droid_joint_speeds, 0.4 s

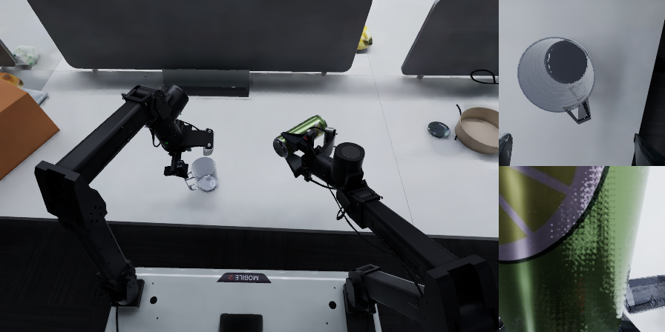R joints 20 63 32 22 -26 87, 328 -111 232, 69 70 -16, -15 -8 -99, 58. L joints -21 101 97 -80 7 66, 320 161 160, 2 -17 -99, -100 -6 -1, 88. Camera -139 -45 833, 55 4 -83, 3 -100 -3

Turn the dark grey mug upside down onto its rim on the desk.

[0.01, -0.01, 0.01, -0.03, 0.00, -1.94, 0.47, -0.28, 0.36, 0.42, -0.21, -0.39, 0.28, 0.00]
